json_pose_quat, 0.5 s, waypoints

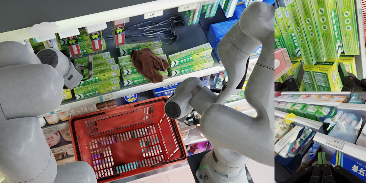R 383 -364 -135, 43 -57 -70, 17 81 -56, 0. L 503 169 109, 43 -13 -89, -87 18 -45, 77. Camera -268 113 1250, 47 -14 -87, -28 -96 0
{"right": {"position": [0.383, -0.364, -0.135], "rotation": [0.239, 0.015, 0.921, -0.306], "gripper": 0.000}, "left": {"position": [0.503, 0.169, 0.109], "rotation": [0.131, -0.611, 0.757, -0.191], "gripper": 0.077}}

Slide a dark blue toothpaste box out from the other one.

{"right": {"position": [0.393, -0.347, -0.154], "rotation": [0.308, -0.025, 0.903, -0.298]}, "left": {"rotation": [0.131, -0.611, 0.757, -0.190], "gripper": 0.078}}
